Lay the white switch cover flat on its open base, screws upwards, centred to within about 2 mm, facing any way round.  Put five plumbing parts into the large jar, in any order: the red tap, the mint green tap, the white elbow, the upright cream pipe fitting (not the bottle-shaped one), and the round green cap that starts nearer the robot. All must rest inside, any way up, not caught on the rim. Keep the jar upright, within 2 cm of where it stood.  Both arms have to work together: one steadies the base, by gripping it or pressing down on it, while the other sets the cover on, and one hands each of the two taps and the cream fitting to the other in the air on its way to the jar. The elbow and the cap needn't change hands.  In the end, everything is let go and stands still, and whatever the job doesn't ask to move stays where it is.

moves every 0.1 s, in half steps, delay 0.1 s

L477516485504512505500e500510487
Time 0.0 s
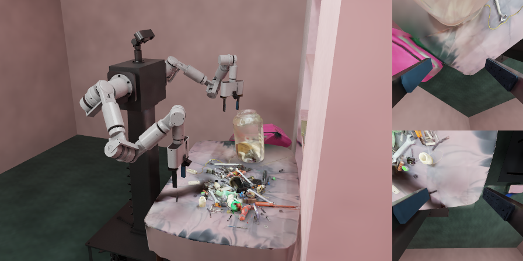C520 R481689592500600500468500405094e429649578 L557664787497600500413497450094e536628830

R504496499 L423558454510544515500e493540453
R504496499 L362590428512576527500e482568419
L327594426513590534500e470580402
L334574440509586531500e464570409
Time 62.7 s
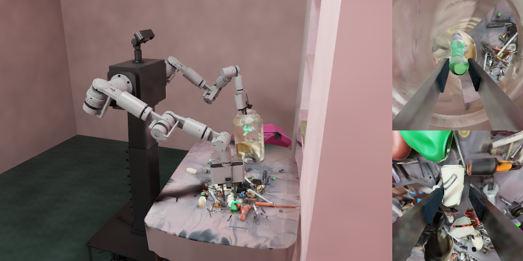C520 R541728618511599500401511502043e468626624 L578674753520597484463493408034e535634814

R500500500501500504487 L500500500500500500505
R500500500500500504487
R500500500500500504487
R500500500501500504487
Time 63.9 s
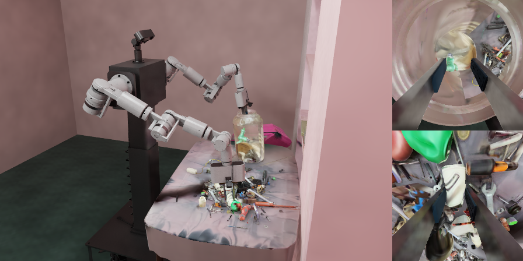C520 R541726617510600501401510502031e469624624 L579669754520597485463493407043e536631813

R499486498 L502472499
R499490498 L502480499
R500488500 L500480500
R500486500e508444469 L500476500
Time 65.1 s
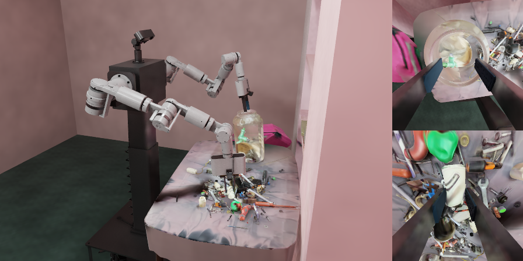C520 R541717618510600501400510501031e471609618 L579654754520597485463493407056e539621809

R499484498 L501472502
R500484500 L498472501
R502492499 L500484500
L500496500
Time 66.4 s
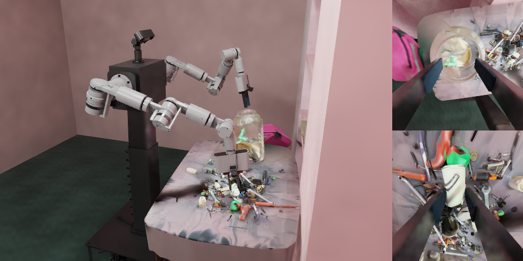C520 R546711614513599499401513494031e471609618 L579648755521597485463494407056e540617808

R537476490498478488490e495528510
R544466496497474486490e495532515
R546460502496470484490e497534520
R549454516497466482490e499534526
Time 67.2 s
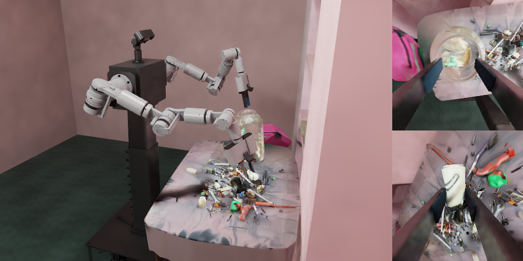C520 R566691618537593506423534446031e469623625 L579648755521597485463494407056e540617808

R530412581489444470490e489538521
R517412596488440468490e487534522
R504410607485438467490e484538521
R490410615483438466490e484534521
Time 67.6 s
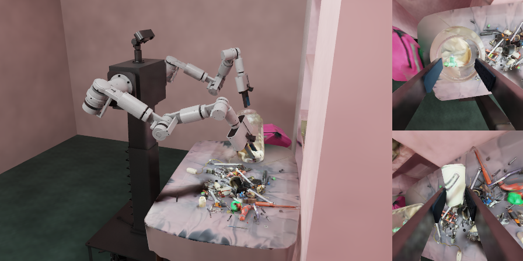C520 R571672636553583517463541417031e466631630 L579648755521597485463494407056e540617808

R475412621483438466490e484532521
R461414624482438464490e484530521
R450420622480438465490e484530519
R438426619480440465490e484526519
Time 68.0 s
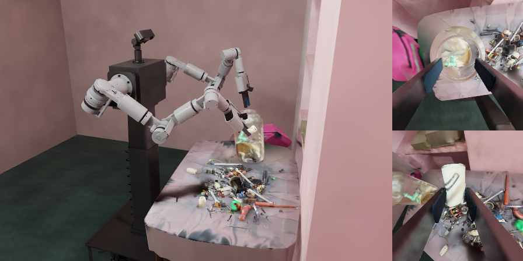C520 R565652661562571534516530406031e462638634 L579648755521597485463494407056e540617808

R431434611482444464490e483526517
R424442604483448466490e483526517
R423452591484454470490e486520514
R427458579485458471490e487516511
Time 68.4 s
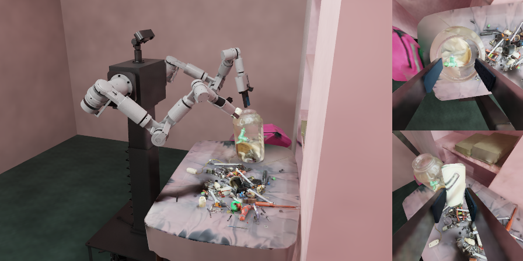C520 R550638684562560550558507419031e459643638 L579648755521597485463494407056e540617808

R435468565486466475490e489514511
R444476551490474480490e490512508
R458484537493480486490e494508507
R476492522497488493490e497504503
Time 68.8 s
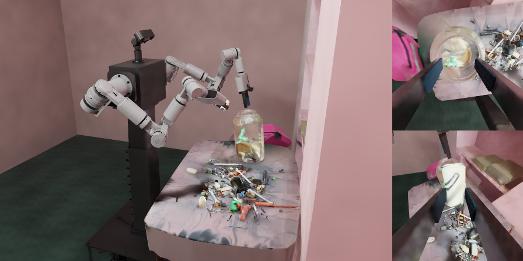C520 R538632696559555559575489435031e457646640 L579648755521597485463494407056e540617808

R489498511499494498490e498502501
R495500504
R497500503
R497500503
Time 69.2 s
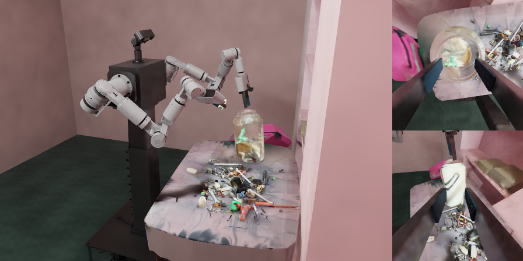C520 R536631698558554561577487438031e457647640 L579648755521597485463494407056e539617807

R497500503
R497500503
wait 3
L483486466493506505500e499494481
L436450385474524516500e492484434
L373404310454546526500e479474388
L329374295449558528500e467466372
L321372326454558526500e459462379
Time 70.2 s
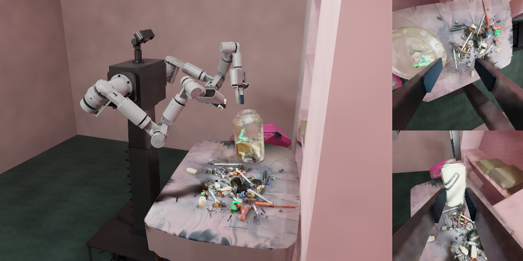C520 R535631698558554561578487438031e457647640 L555630721496589455442461428056e536613791

L373410394470542518500e468472420
L447462462488516507500e486488469
L492494495
hold
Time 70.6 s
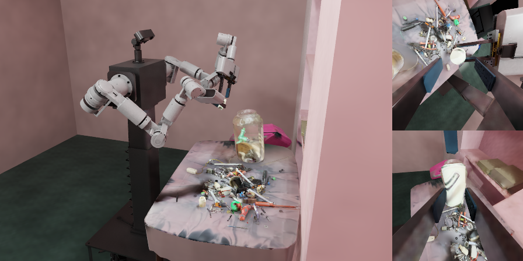C520 R535631698558554561578487438031e457646641 L538618707480582446434448446056e532609778

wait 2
R501490508
R503480514
R502478516e515478477
R502478516501502502490e517476466
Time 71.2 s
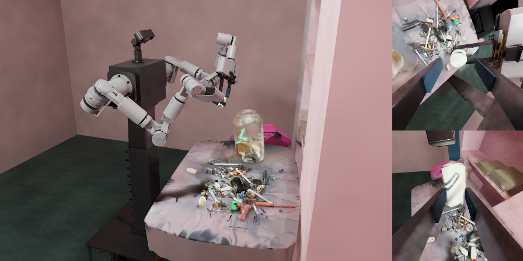C520 R535628701557554562578487439031e458645641 L538618707480582446434448446056e532609778

R504478516
R504478516
R503478514e515474477
R502486510e509482473
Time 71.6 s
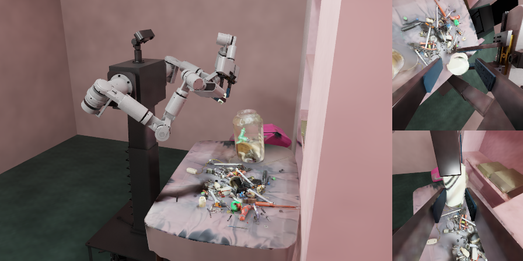C520 R536624705557554561578488438031e461640638 L538618707480582446434448446056e532609778

hold
hold
hold
L499500498500500500495
L500500500500500500495
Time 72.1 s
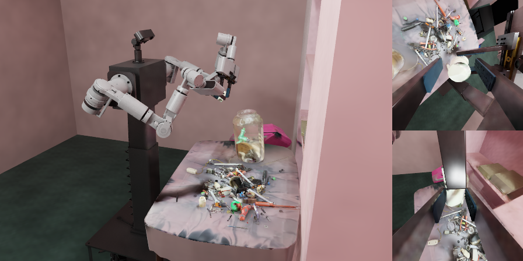C520 R535622706557554561578487438031e462637636 L538618707480582446434448446056e532609778

L500500500500500500490
L500500500500502500490
L500500500500500500490
L500500500500500500490
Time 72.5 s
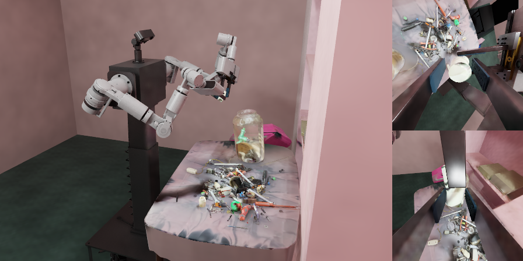C520 R536622706557554561578487438031e462637636 L538618707480582446434448446044e532609778

L500500500500500500490
L500500500500500500490
L500500500500500500490
L500500500500500500490
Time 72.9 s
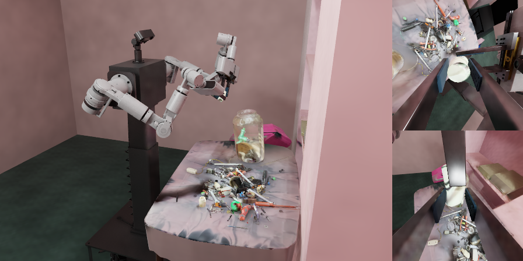C520 R536622706557554561578487438031e462637636 L538618707480582446434448446033e532609778

L500500500500500500495
L500500500500500500495
L500500500500500500495
L500500500500500500505
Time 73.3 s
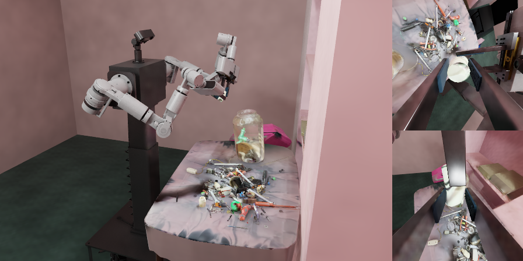C520 R536622706557554561578487438031e462637636 L538618707480582446434448446033e532609778

hold
hold
R500500500502500499537
R500500500502500499537
R500500500501500502527
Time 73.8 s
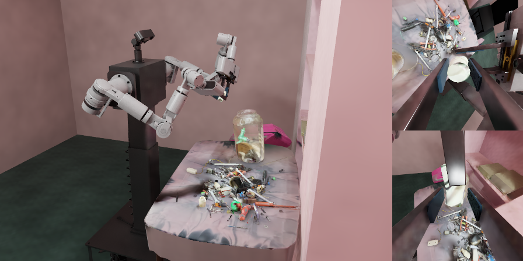C520 R536623706557554561578488438047e462638636 L538618707480582446434448446033e532609778

R500500500500500500514
hold
hold
hold
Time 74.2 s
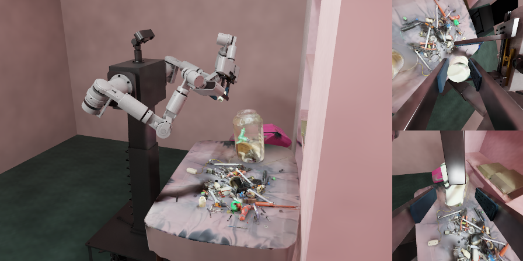C520 R536623706557554561578488438067e462638636 L538618707480582446434448446033e532609779

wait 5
L527516522507492495500e507502512
L596556584524470485500e523512549
L657588657541450474500e534520585
L672592707551440470500e535522604
L637570705548446474500e527518599
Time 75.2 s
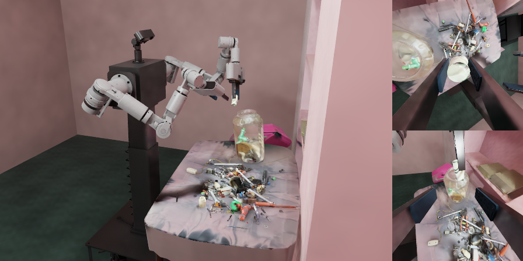C520 R536623706557554561578488438067e462638636 L562631731504593463446471421033e536611790

L582540644532466484500e515510567
L531514559512486493500e505504526
L506502511
hold
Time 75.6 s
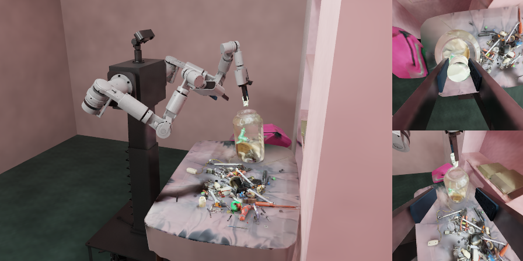C520 R536623706557554561578488438067e462638635 L577638756521597485463493407033e539614802

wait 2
R510550464491506510500e496508484
R528674370473520536500e484528440
R510802253452536565500e464548394
R494700325467526544500e473532427
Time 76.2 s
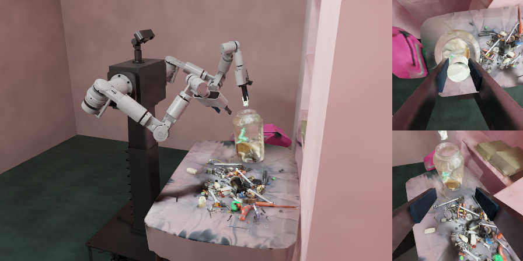C520 R539648686551572547573493432067e460641628 L577638756521597485463493407033e539614802

R445704292466526551500e462530420
R450658339472520540500e470522438
R399674294468526552500e455526425
R420622349478518538500e466516444
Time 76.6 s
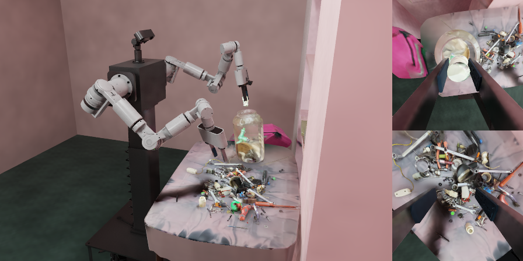C520 R529691645526595518560498420067e452648611 L577638756521597485463493407033e539614802

R392616333477522541500e459518441
R390598349479518540500e463512446
R437550419489510521500e479506472
R491506488
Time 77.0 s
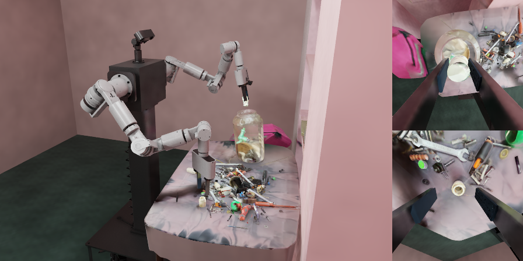C520 R508714613499600500549501413067e445651600 L577638756521597485463493407033e539614802

hold
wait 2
R500502500500500500495 L502512499
R499506498500500500495 L504524499
R499508498 L504528499
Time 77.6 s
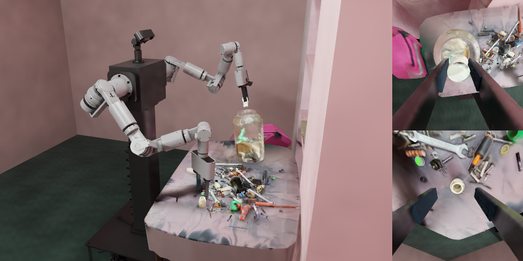C520 R507714612499600500549501413064e444651599 L577640755520597484463493407033e539615803

R499510498 L504528499
R497510499 L504528499e501510521
R497508497 L504526499e502508523
R499504498 L503518501
